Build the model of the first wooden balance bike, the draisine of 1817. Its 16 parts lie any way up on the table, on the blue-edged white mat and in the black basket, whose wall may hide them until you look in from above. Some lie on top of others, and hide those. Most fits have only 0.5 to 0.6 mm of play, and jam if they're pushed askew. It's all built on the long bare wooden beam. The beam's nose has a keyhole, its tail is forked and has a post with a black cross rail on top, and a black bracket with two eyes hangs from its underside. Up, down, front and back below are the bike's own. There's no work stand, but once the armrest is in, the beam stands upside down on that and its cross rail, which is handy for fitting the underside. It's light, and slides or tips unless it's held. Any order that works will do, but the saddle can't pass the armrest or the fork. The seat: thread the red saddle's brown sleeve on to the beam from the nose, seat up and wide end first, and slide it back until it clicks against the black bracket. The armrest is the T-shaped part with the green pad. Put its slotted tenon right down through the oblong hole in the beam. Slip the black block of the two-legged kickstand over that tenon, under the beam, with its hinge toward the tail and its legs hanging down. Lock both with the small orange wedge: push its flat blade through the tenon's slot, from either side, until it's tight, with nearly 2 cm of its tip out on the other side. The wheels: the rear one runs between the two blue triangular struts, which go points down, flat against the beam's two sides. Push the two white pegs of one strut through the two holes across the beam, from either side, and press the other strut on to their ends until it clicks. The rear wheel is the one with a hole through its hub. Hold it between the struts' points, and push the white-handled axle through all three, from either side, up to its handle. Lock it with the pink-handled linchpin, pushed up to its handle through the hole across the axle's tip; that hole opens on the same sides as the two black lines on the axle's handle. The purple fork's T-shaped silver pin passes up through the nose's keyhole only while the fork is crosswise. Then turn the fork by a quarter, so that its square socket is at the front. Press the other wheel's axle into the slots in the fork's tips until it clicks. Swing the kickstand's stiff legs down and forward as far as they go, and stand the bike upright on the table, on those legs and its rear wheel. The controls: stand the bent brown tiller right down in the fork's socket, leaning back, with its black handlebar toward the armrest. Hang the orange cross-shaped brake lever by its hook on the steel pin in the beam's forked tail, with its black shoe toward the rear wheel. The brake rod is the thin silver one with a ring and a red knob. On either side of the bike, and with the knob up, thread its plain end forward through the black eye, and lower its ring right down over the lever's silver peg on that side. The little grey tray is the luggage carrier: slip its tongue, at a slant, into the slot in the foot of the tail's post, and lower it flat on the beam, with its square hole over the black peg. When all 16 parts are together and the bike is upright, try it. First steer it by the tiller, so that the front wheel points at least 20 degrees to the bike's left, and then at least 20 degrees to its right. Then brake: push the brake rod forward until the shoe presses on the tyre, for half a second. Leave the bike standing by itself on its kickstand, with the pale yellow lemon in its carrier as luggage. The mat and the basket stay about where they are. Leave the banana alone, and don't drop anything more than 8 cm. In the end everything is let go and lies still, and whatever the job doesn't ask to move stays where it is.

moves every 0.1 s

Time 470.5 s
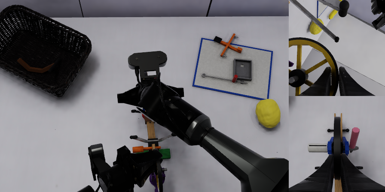C566 R500694342493586551599502511007 L506687300582523552495412547009

R500502499 L501506499
R500502499 L501503499
R500502500
R500502500
